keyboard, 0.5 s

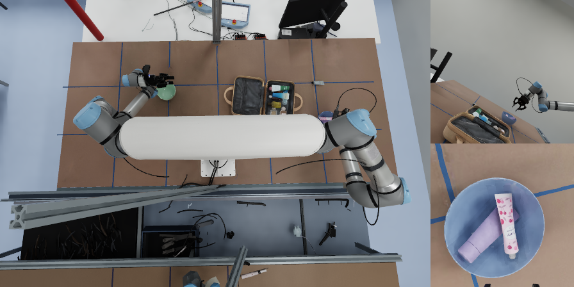R 895 1470 441, 21 95 24, 18 -28 94, 46. L -286 1324 667, 100 0 2, 1 -50 -87, 57. Camera 1620, 0 98 18, 100 0 0

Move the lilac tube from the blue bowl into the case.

R> d1
